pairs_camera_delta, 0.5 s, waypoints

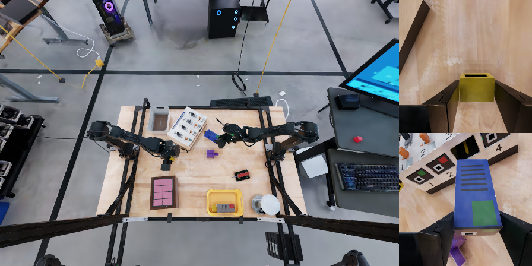R 115 38 1041, -69 10 72, 60 -46 65, 44. L -174 159 1031, 23 39 89, -3 92 -40, 35. Camera 1054, 0 -40 -91

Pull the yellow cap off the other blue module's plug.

R: position x=-6 y=-4 z=+17 rotation rx=+21.4 ry=+2.0 rz=-9.3 grip=-15 | L: rotation rx=+0.1 ry=+0.1 rz=-0.1 grip=-14
